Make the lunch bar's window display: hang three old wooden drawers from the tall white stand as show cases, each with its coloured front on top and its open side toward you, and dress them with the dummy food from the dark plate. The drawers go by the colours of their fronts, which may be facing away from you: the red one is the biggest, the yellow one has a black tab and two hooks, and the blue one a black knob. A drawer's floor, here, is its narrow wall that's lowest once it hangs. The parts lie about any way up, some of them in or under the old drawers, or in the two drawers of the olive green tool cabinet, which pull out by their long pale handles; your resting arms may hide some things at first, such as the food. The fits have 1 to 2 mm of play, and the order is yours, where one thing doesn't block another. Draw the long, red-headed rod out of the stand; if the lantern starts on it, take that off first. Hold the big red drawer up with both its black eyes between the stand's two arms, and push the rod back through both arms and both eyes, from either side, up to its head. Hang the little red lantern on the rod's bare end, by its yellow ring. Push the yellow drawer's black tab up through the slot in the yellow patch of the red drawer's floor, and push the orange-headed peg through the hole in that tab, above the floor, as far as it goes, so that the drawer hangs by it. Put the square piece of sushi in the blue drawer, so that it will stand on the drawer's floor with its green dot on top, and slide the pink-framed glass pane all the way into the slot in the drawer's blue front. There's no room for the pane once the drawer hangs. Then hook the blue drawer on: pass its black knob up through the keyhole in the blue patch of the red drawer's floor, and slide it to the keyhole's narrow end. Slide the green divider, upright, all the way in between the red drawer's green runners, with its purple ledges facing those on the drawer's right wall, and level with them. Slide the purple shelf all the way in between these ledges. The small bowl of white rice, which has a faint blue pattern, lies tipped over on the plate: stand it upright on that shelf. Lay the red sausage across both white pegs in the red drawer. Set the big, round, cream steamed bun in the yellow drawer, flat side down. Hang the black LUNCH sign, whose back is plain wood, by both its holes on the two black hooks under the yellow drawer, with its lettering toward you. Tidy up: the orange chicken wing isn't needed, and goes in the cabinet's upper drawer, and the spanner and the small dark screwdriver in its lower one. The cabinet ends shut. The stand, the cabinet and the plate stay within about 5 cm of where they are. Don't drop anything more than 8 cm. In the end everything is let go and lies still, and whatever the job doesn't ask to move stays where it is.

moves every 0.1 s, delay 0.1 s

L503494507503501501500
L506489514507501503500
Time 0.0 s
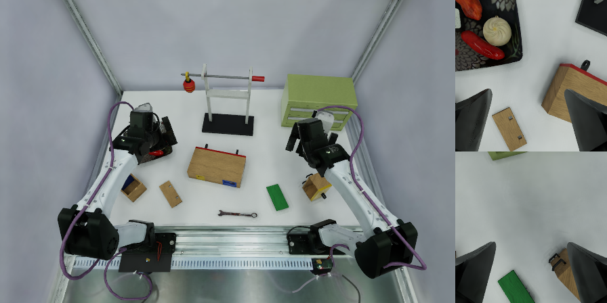C559 R572691369523566572595502468090 L442696377498571570596482521090

L515476531513504506489
L524462546520506508489
L531449559526509510482
L522450550524506507490
L523444552527506507493
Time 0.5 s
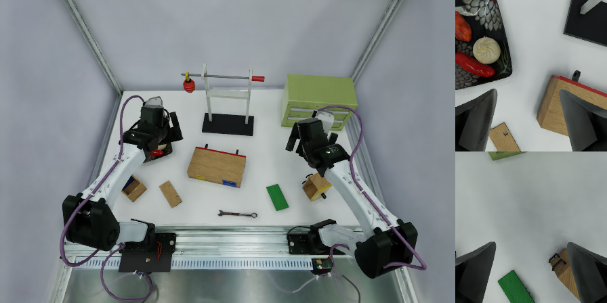C559 R572691369523566572595502468090 L449693386499565576598487512074

L525441553527506508494
L533436560530508509495
L526445548525507507500
L524445545525506506500
L523444545525506506500
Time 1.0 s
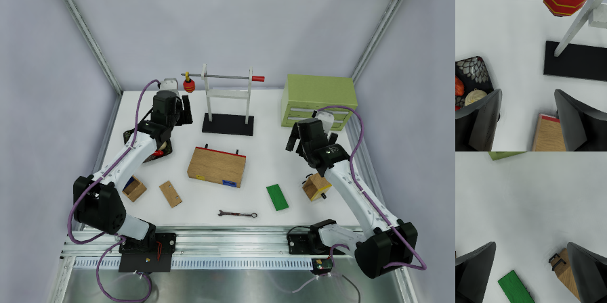C559 R572691369523566572595502468090 L459682402502546589600495500066

L523448540522505505500
L519456530518504503500
L512465519513502502500
L508467515511501501500
L507469513510501500500
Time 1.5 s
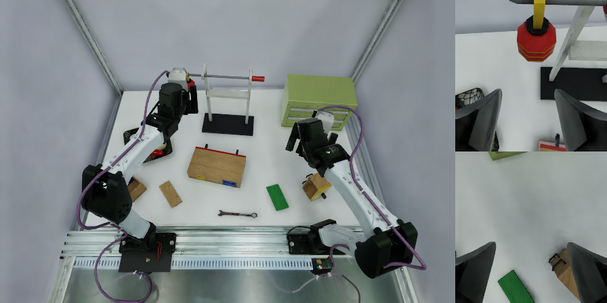C559 R572691369523566572595502468090 L464675412505534594600502494066

L506474509509501499500
L505476507508501499500
L505477507508501499500
L505478506507501499500
L505478506507501499500
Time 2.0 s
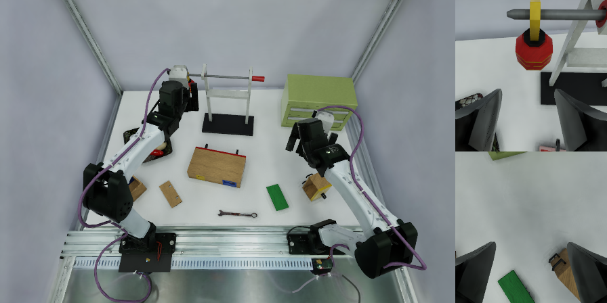C559 R572691369523566572595502468090 L465674413505532595600503494066

L505480505506500498500
L504484504505500499500
L502492502
hold
L498503500
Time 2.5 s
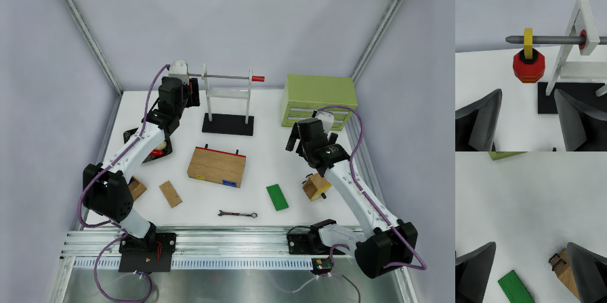C559 R572691369523566572595502468090 L466668415506525597600502493066

L499503500
L499502500
L499502499
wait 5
L500502505500501500500
L500503511500503500500
L501505519500503500500
L502506526501504500500
L501503526502503499500
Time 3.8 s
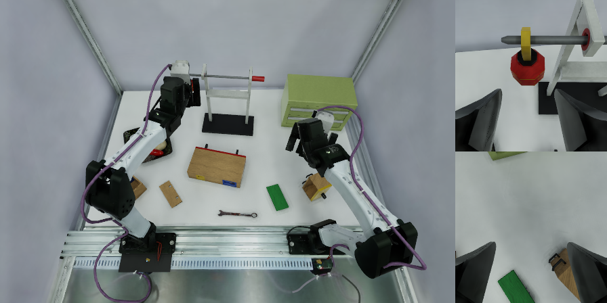C559 R572691369523566572595502468090 L467670417506527596600503493066

L500500523502503499500
L501496518503502498500
L502493515503502498500
L501493512503502498500
L500494511503502498500
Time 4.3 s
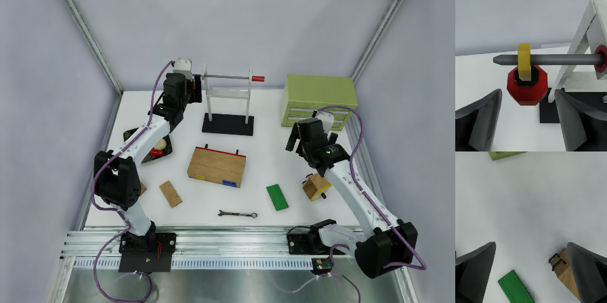C559 R572691369523566572595502468090 L468673424507528596600503492066

L499495508502502498500
L499495506502502499500
L499494505502502499500
L499494504502502499500
L499494504502502498460
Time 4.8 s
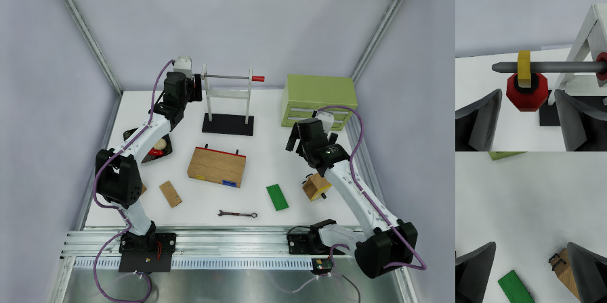C559 R572691369523566572595502468090 L468673425507527596600503492066

L499495504502502498460
L499495504502501499460
L500496503502501499460
L502497502501501499460
L501498501501500499460
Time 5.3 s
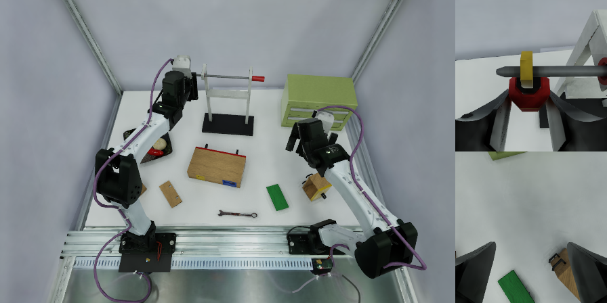C559 R572691369523566572595502468090 L467672426508526596600502491041

L499498500
L498497500
L495497501500500500490
L492496501
L488496501
L483496501
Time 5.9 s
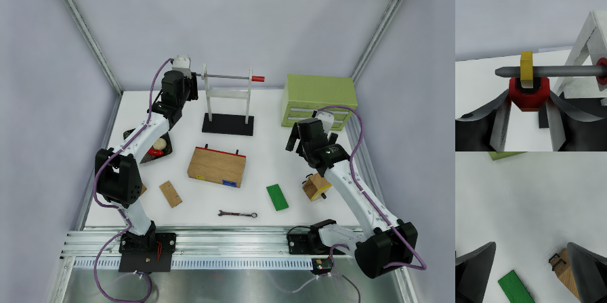C559 R572691369523566572595502468090 L467672426510526596599502489041

L479497502
L476497501
L476496500501497501490
L479496499
L481496498
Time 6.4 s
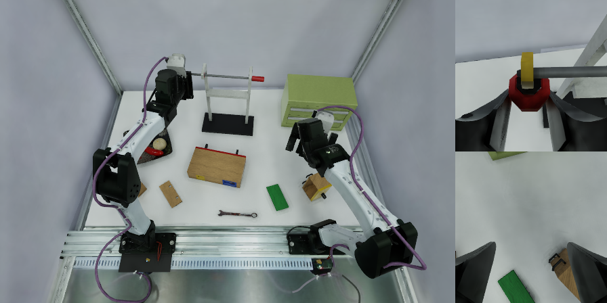C559 R572691369523566572595502468090 L463672428512526596599502488041

L484496497
L487497496
L491498494
L493498494
L494499493
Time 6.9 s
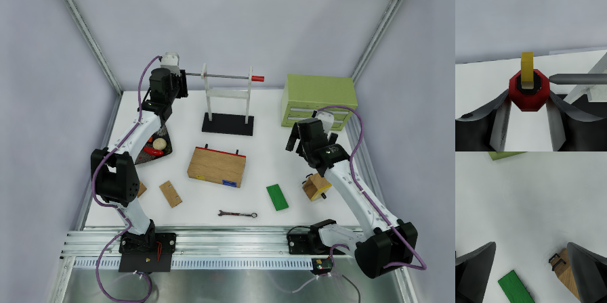C559 R572691369523566572595502468090 L457671429509526596600502490041

L497499492
L498499492
L498499492
L498499492
L498499492
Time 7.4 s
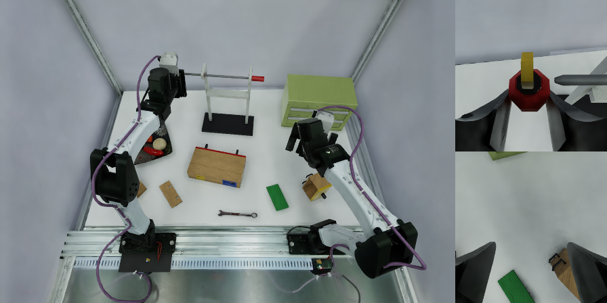C559 R572691369523566572595502468090 L457671429509525596599502490041

L498499493
L499498495
L499500498
hold
L500504501
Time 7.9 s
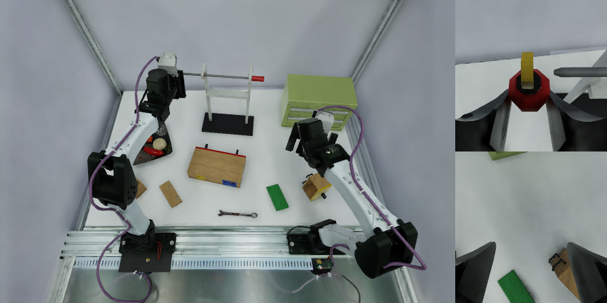C559 R572691369523566572595502468090 L456670427509525596599502490041

L500504500
L500503501
L500503501
L500502501
L500502501
L500502501
L500502501
R494504500497500501500 L498507501500498500490
R487507501495500502500 L496511502502496499490
R474513503490500503483 L494526502502495499490
R463514507488499505483 L492536501502494499490
R462509509490499506487 L492535502503493499490
R461509509490500506483 L492534504504493499490
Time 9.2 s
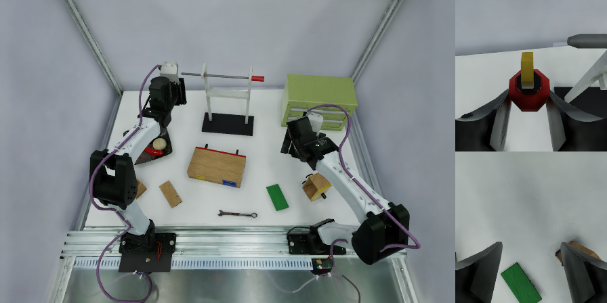C559 R565698370521574563595498470074 L455680426507527596600503492041

R461509507489500507484 L493533507505493498490
R457509509487499507488 L494540509504494498490
R467506506491500506500 L495533509502495498490
R468507505490500506485 L496535511502496498490
R466507503489500506485 L496533513503496498490
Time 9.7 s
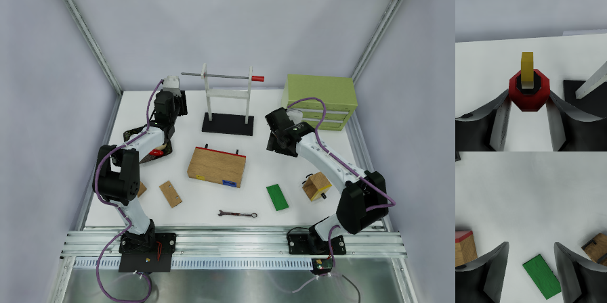C559 R552704374517584551596497472056 L453695426503527596600504496041

R459508507487499506489 L496540514503496498490
R466507505490499505500 L495536511501496498490
R468510501489499504487 L496537513501496498490
R468508500488499505487 L497534515502497498490
R461508505487499505491 L497539519503497498490
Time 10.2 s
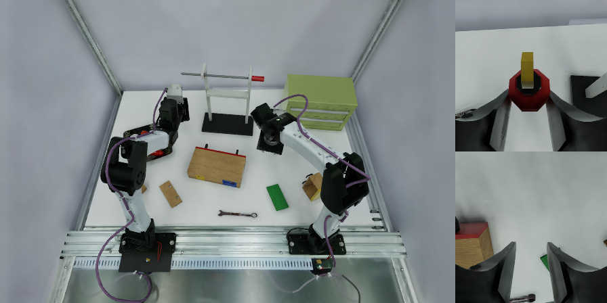C559 R540709376513591539597497475035 L453708429502527596600504497041

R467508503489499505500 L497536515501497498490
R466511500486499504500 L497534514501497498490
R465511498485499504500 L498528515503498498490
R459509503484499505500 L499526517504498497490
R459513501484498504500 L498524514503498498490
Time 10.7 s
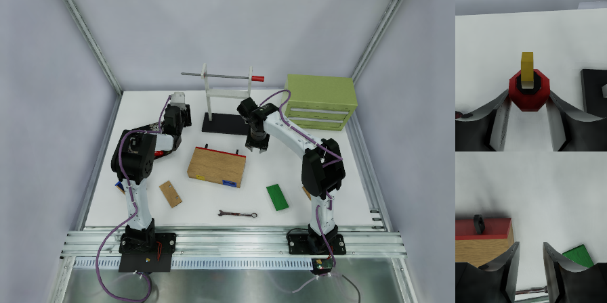C559 R527714381508596526597498477030 L452723433501529596600505498041

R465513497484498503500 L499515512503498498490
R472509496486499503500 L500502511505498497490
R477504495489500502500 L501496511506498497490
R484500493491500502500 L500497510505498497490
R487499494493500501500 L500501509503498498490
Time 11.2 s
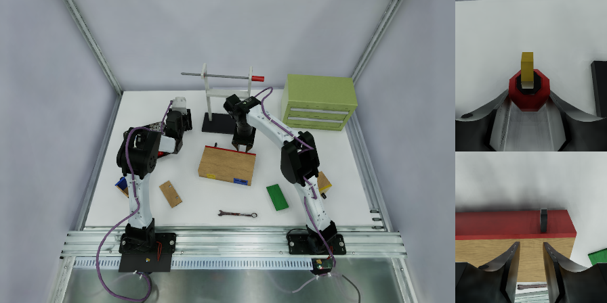C559 R515721384504599512598499480030 L451730434500530595600505498041

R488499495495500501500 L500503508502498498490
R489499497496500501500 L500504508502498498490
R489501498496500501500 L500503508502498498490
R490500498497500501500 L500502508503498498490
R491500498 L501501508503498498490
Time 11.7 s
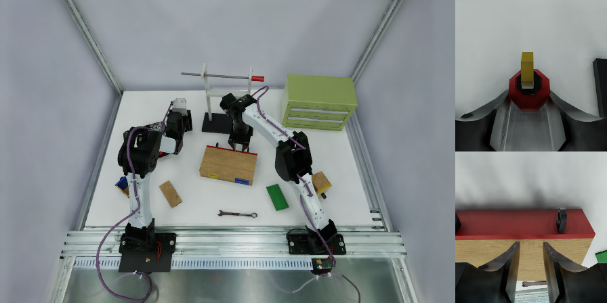C559 R511722385503600509598499480030 L451732434500530595600505498041

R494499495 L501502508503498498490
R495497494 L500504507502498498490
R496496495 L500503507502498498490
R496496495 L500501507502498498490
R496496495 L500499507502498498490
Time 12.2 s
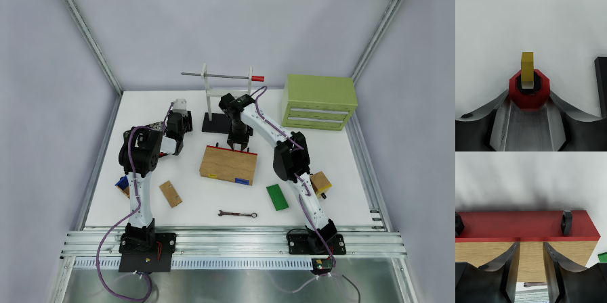C559 R511722386502600508598499480030 L451733434500530595600505498041

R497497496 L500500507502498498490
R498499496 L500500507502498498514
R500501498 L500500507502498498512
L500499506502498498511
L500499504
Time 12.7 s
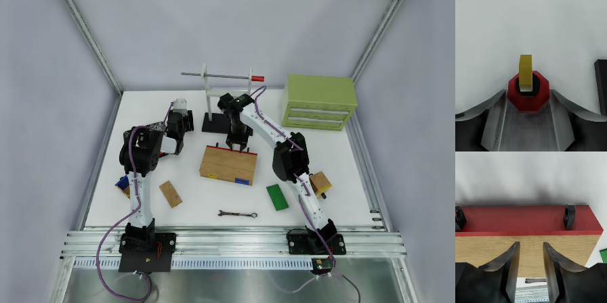C559 R510721384502600507598499480030 L452733435500529596600504499052

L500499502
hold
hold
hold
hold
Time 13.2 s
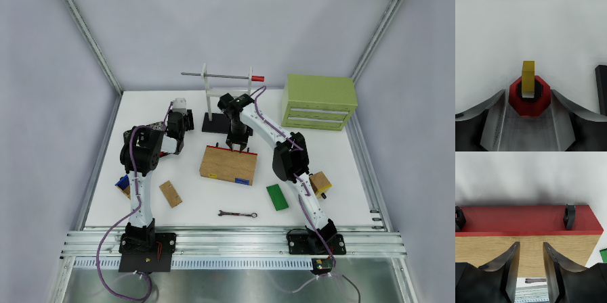C559 R510721384502600507598499480030 L451733436499528596600503501052

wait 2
R504500503 L502500497
R508500505 L504499495
R516500507500499500500 L504498489
R522501507 L502496484
R530501508500497500500 L502494472500501499500
R534496509501497501500 L504490462499502498500
R530495510503496501500 L508475461500506492500
R525500509504497500500 L510467463500510486500
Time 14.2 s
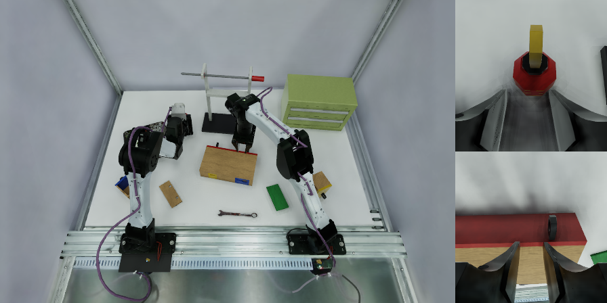C559 R516724386502600503598499479030 L450736429498531595600502502052

R517507508504497500500 L512461468500513480493
R512514507504497499500 L513463469498516476493
R511519507503497498500 L510467469496517474491
R512524507502498497500 L510472466494518474500
R512527507501498497500 L513475462493519474494
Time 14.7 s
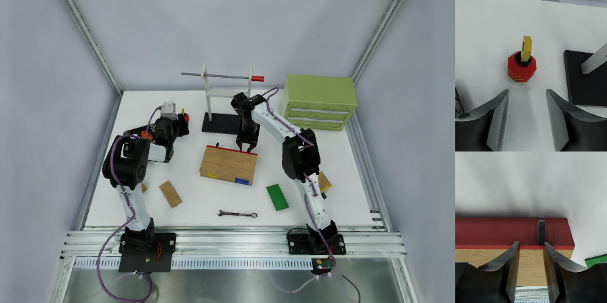C559 R519724387498600506598503480030 L452721420515527595598480491044

R512530506500498496500 L516476461493520474500
R512531506499498496500 L517474460493520474493
R513532506499498495500 L516473460494520474495
R513532506499498495500 L515473459494520473500
R513532506499498495500 L514472459494520473500
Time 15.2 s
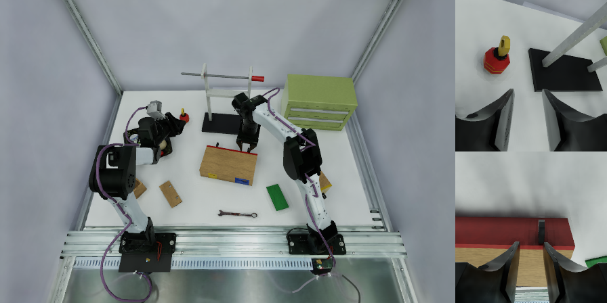C559 R519724387497600507598504480030 L453711412537521590584452477035

R513532506499498494500 L514470459495520474500
R513532506499498494500 L514466460496520474500
R513532506499498494470 L514465460497520475500
R513532506499498494470 L512467461498519476500
R509532507499499496479 L510476466498515482500
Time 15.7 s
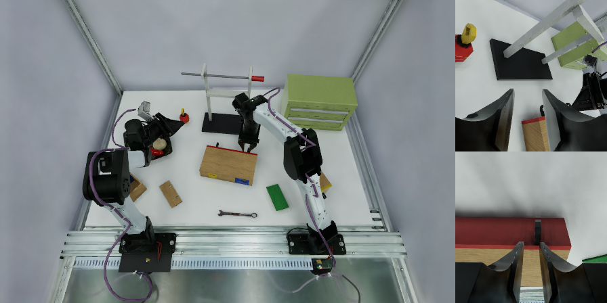C559 R521724386499600505598502480011 L454701403556511582561428468035

R501531510 L508483472499512487500
R500531509 L507489478499509493500
R500531509 L505493482500506496500
R500531509 L504497484499505498500
R500531509 L503499485499504499500
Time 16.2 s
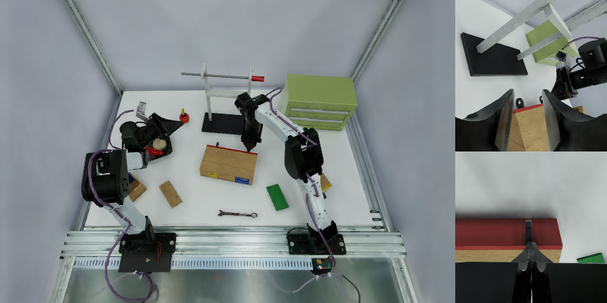C559 R523724386500600505598501480000 L456695399564503577547420463035

R499529509504499497500 L502499486499503500500
R498527510506499497500 L501499489
R498522509511499496500 L501498493
R498517509514499495500 L501501497
R498511509518500493500 L500504499
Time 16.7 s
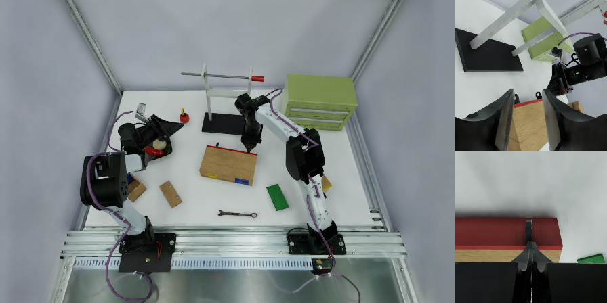C559 R522724386500600508598502481000 L456694396566502575546420461035

R498505507519500493500 L500505500
R497499505521501493500 L500504501
R497493502522502494500 L499503501
R496487499524502495500 L499502501
R496480495524502496500 L500502501
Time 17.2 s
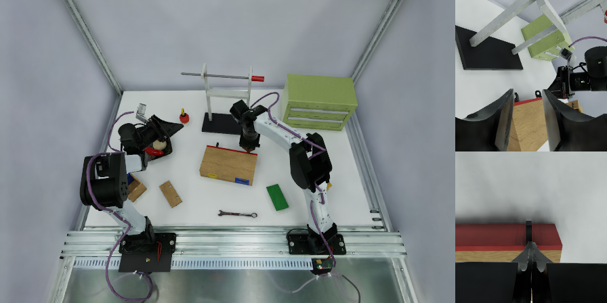C559 R522723385507596529598498482000 L456695395567503575545419462035

R495474491525502496500
R496468492527502496500
R498463494530503496500
R500460494531504497500
R501457494531504497500
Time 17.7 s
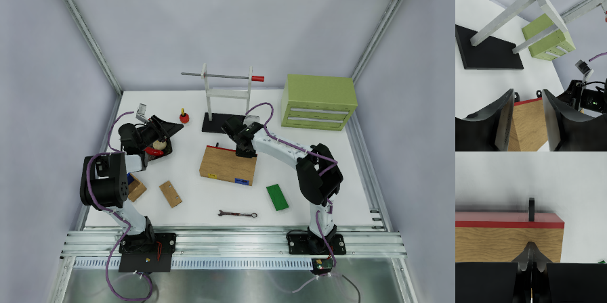C559 R520719377512586549599495484000 L456695395567503575546419462035

R502456492531504497500
R502454493531504497500
R502453493530503497500
R502452498531503498500
R502452502531502498500
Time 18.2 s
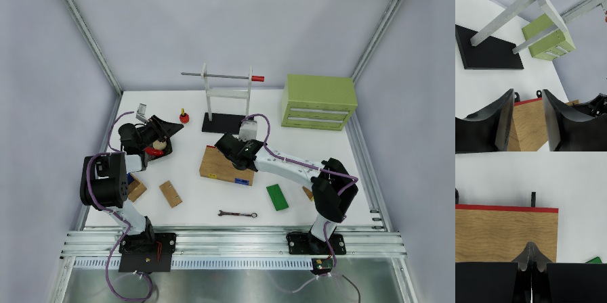C559 R517708370514568572599496485000 L456695395567503575546419462035

R503454506531500499500
R502455508530499499500
R503463509524499499500
R502463510523497500500
R501466509522495500500
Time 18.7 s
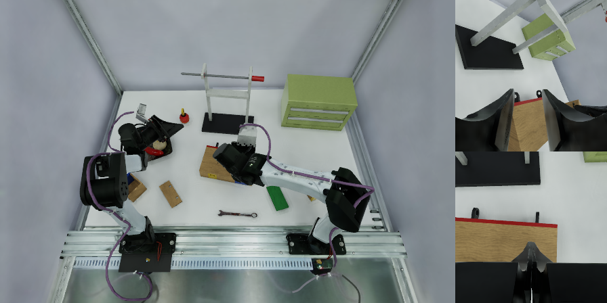C559 R516698369511547588599499488000 L456695395567503575546419462035

R502471506519495500500
R501469507519494501500
R500468508519493502500
R503472507518493502500
R503473506518492502500
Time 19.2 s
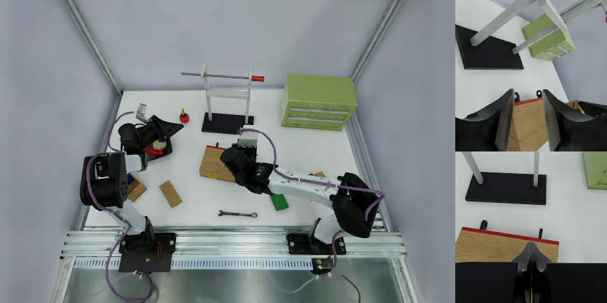C559 R516694370503532595600498498000 L456695395567503575546419462035

R503473507518491502500
R503478505515492502500
R504482504512494502500
R503482504509496503500
R503483503507498503500
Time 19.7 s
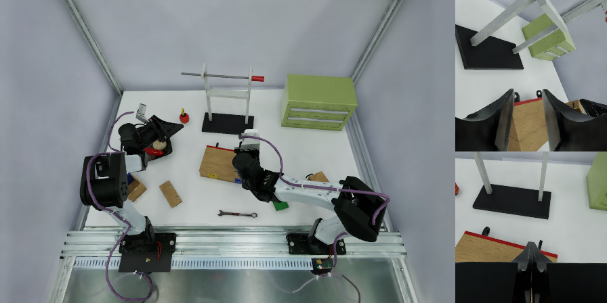C559 R516693371494520598600496507000 L456695395567503575546419462035

R503484502506499503500
R504486501505500503500
R505488500504500503500
R505489500504500503500
R504490500503500502500
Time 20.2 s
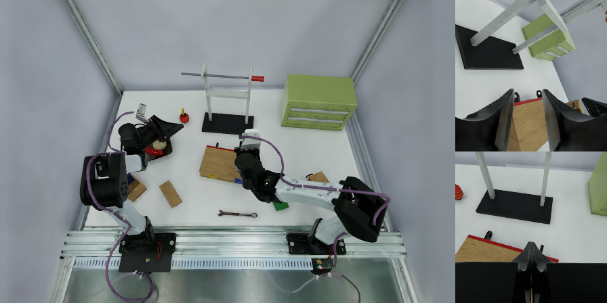C559 R516691371492517598600497508000 L456695395567503575546419462035

R503493501
R501497501
hold
R500502500
R500503500
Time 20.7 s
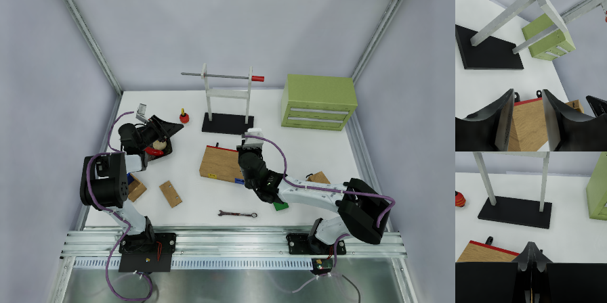C559 R517688371492514599600499508000 L456695395567503575546419462035

R500503500
R500502500
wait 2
R501508500495500500514
R501515499491501499506
R503522501483502500507
R502524502477503501500
R500521506473504503507
R500524506470505503506
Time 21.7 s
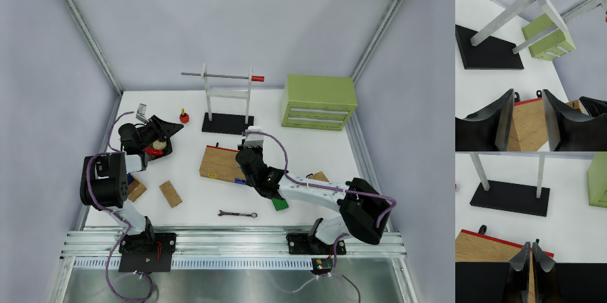C559 R519693373494527596600498507006 L456695395567503575546419462035

R501532503468505502510
R502535500467505502506
R503534499467505502510
R503531499467505502506
R502528499467505502509
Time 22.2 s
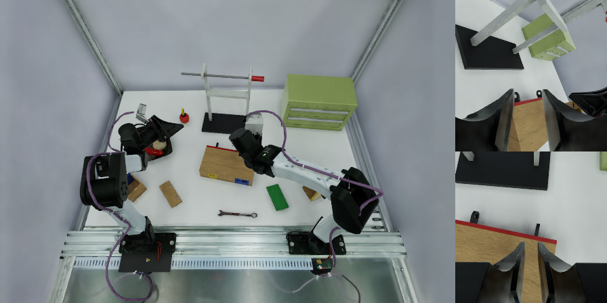C559 R519700378498558582600502501019 L456695395567503575546419462035

R502527498467505502505
R502527497467506502508
R503526495467506502505
R504525495468506502500
R504524494467506502500
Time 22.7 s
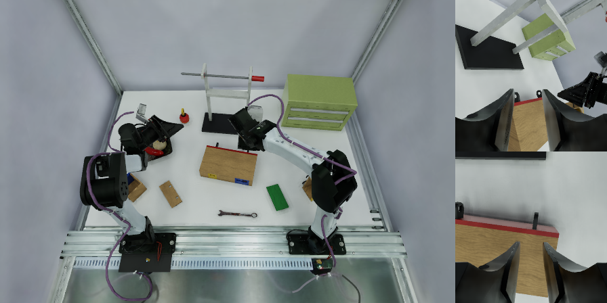C559 R520709382501583556600503493030 L456695395567503575546419462035

R504523494467506502500
R503522494468506501500
R503516490475504500500
R503513488478504500500
R503509488481503500500
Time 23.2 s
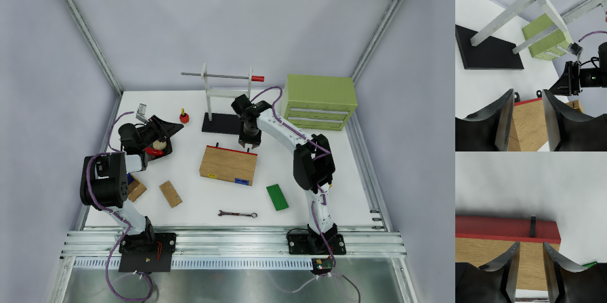C559 R522717386502596526599502486030 L456695395567503575546419462035

R501506494483504500500
R502507497485504500500
R504508496488503499500
R503507496490503499500
R502504498492502499500
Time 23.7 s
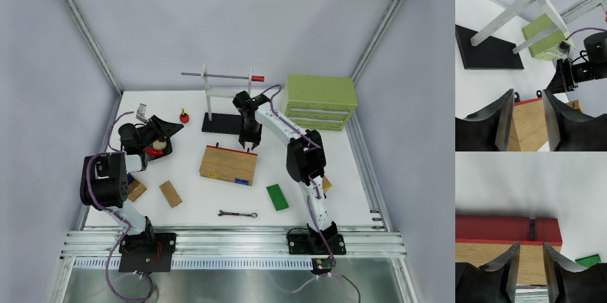C559 R522720387501599512599501483030 L456695395567503575546419462035

R500502500494502499500
R501502498495502498500
R502502495495502498500
R502501494496501498500
R502501495497501498500
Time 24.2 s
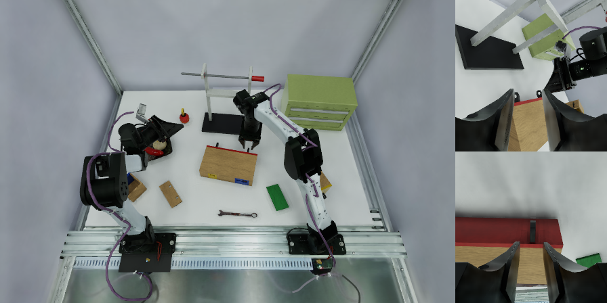C559 R522721388500600509598501482030 L456695395567503575546419462035

R502501495497501498500
R501501496497501498500
R501501497
R500501498
hold
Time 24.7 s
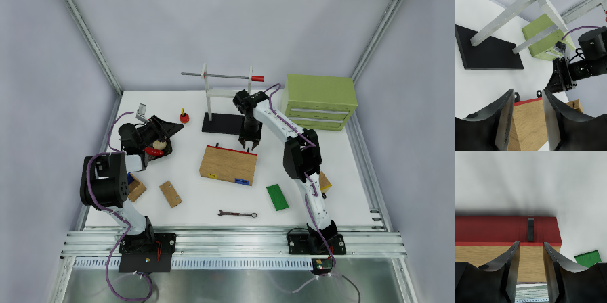C559 R522721387502600506598499482030 L456695395567503575546419462035

hold
hold
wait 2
R499504503502500501500
R498508505
R498515505
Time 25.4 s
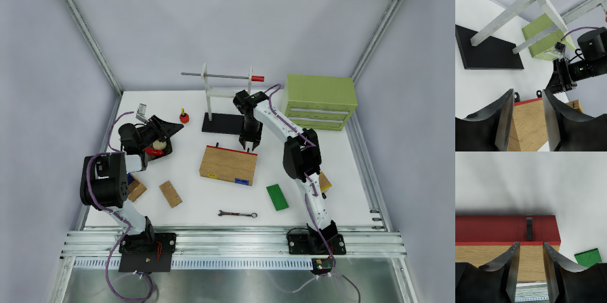C559 R522721387502600506598499481030 L456695395567503575546419462035

R499520504
R500522502
R500521502
R500519502
R500519501
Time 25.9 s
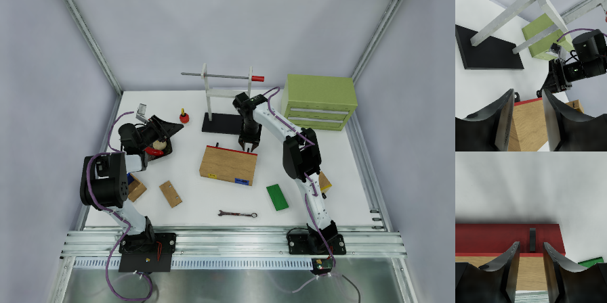C559 R522725388501600507598500481030 L456695395567503575546419462035

R501516501
R500516500
R501517500
R501515499
R502514499
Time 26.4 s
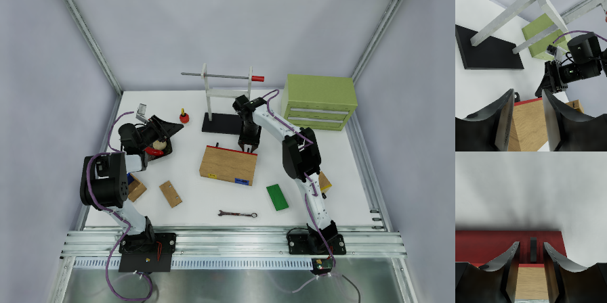C559 R521729388501600507598500481030 L456695395567503575546419462035

R502512499499500499500
R502511498
R502510498
R502509498
R502508498
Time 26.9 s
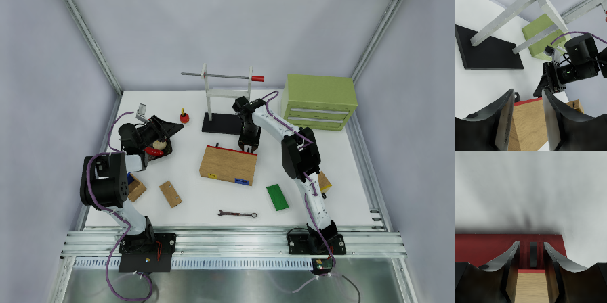C559 R521730388501600507598500481030 L456695395567503575546419462035

R502507498499500499470
R501504499499500499470
R501502500500500500480
R500501501500500500494
R500501500500500500494
